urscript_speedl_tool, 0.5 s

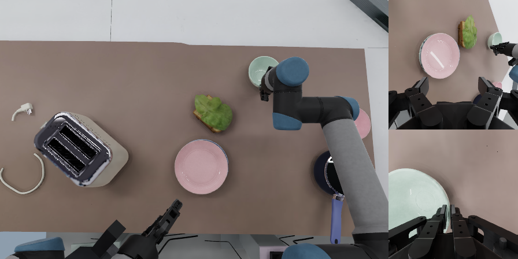R 278 812 293, 5 98 20, -21 21 -96, 6. L -57 556 -123, 38 80 46, 55 -60 58, 76. Camera 875, 1 99 15, 100 -1 0

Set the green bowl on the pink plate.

speedl(in_tool([0.001, -0.001, -0.001, 0.00, 0.00, 0.00]), a=5) # right
rq_move(254) # right
speedl(in_tool([0.000, 0.004, -0.005, 0.01, 0.01, 0.01]), a=5) # left
rq_move(0) # left
